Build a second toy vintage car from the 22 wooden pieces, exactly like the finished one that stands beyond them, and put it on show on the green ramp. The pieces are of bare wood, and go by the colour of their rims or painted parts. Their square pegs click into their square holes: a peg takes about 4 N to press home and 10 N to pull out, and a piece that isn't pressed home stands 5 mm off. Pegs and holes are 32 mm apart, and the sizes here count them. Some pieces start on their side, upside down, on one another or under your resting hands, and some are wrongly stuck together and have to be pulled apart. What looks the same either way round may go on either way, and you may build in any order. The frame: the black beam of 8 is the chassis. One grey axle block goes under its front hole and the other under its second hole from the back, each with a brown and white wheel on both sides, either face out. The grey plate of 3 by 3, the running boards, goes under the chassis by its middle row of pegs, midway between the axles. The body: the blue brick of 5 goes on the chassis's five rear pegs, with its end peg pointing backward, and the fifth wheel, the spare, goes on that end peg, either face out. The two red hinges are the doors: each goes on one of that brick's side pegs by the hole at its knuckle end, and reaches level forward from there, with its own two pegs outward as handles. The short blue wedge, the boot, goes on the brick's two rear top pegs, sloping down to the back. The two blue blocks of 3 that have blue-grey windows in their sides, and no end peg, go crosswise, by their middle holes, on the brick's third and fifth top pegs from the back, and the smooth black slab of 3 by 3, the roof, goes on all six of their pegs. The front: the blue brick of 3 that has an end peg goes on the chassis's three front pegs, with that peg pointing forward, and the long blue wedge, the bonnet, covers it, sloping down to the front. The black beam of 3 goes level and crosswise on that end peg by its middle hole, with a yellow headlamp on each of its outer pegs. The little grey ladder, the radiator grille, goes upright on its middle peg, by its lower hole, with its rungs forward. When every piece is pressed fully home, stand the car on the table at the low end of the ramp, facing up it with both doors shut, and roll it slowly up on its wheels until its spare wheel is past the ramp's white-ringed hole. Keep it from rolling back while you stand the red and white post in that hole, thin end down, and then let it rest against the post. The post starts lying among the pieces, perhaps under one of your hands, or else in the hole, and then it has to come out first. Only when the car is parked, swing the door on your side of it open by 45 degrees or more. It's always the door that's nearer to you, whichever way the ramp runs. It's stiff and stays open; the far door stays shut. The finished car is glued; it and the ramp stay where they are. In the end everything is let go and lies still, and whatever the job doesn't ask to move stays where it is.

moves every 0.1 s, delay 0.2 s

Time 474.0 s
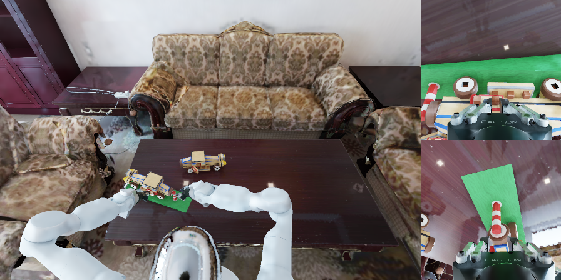C545 R443783419442570542442500419033e562697350 L397789425512576563407486534013e358673316

L502501494502488499490
L503501493502484499490
L505501492502483499490
L507501492502484499490
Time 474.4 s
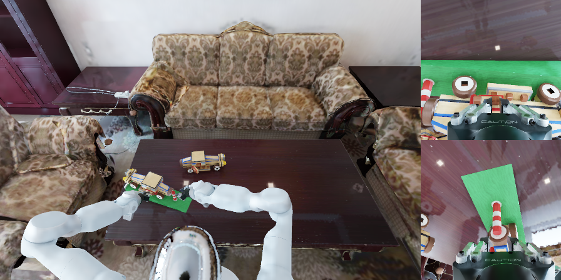C545 R443783419442570542442500419033e562697350 L397789425504575566404485523013e358674316

L507502492502484499490
L506501492502484499490
L506501493502484499490e507512512
L506501494503484499490e509514514
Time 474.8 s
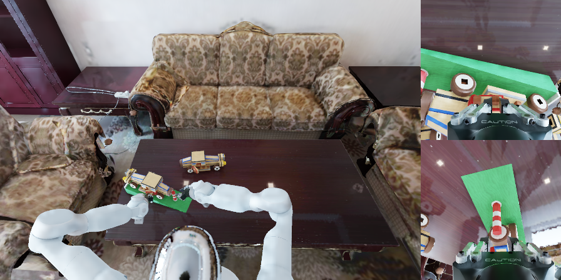C545 R443783419442570542442500419033e562697350 L397789421485572568401486493013e361677321

L507501494503484499490
L507501494502484499490
L507501495502483499490
L506501496503483499490
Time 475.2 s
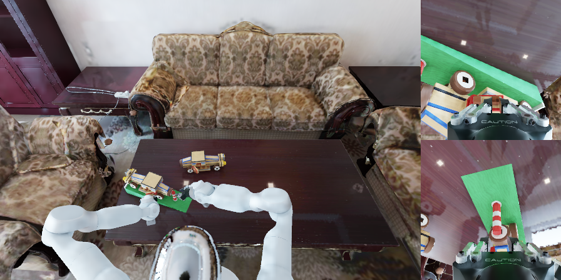C545 R443783419442570542442500419033e562697350 L398790419471570565405488470013e365681327

L505501497503484499490
L505501498502485499490
L504500499502488499490
L503500500502491499490e508510507
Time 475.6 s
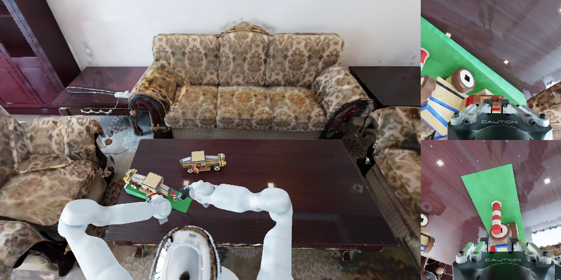C545 R443783419442570542442500419033e562697350 L401790416455568557417491445013e373685335

L501500501501496500490e503508502
hold
hold
hold
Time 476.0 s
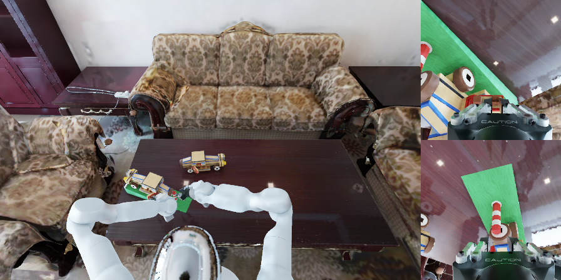C545 R443783419442570542442500419033e562697350 L402790415449568553423492436013e376688338

L500500501500500500514
L500500501500500500512
L500500501500500500509
hold
hold
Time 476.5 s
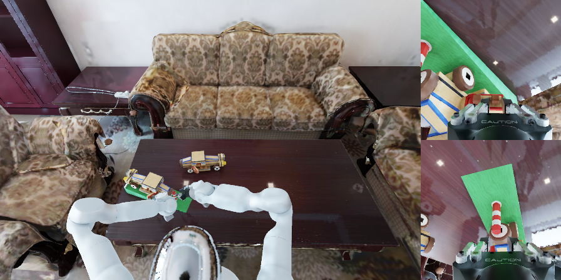C545 R443783419442570542442500419033e562697350 L402790416449568553423492436021e376688338

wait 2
L504493496
L507485493
L510478491
L510476489
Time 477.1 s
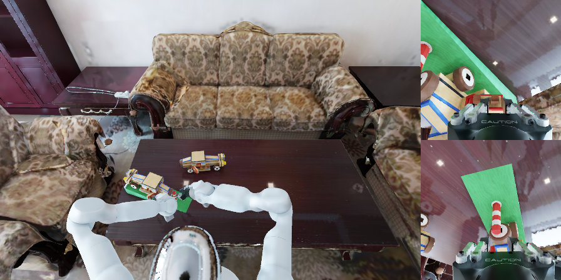C545 R443783419442570542442500419033e562697350 L402790415449568553423492436023e376688338

L510480490
L508484492
L504491495
L501496499
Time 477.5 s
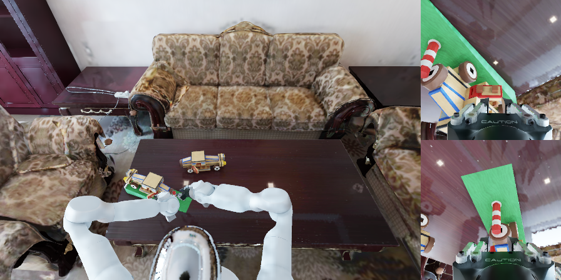C545 R443783419442570542442500419033e562697350 L407781411449568553423492437023e375684338

hold
hold
hold
hold
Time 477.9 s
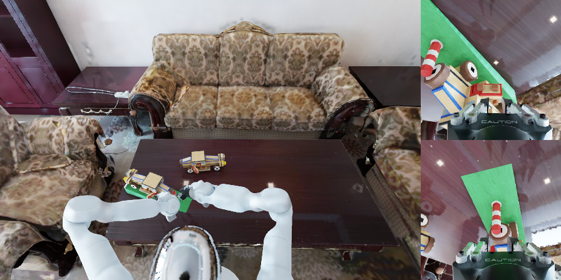C545 R443783419442570542442500419033e562697350 L408779410449568553423492437023e375683338

hold
hold
hold
hold
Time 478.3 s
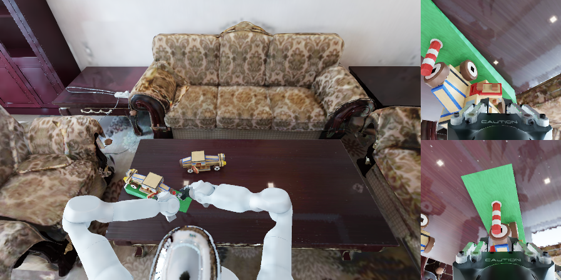C545 R443783419442570542442500419033e562697350 L407779410449568553423492437023e375683338

hold
hold
hold
hold
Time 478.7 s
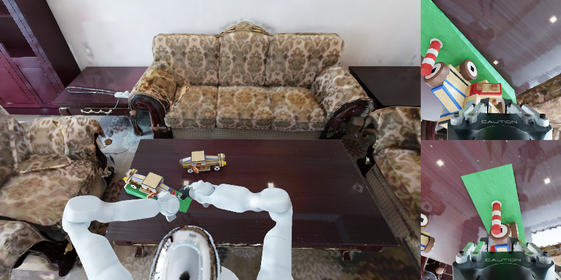C545 R443783419442570542442500419033e562697350 L407779410449568553423492436023e375683338

hold
hold
hold
hold
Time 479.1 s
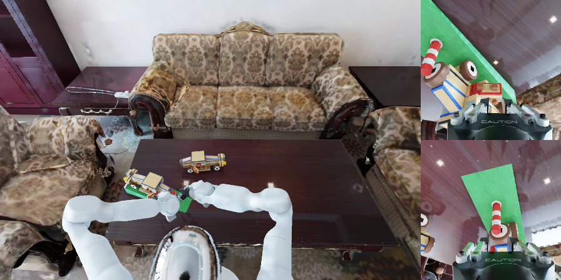C545 R443783419442570542442500419033e562697350 L407779410449568553423492436023e375683338

done
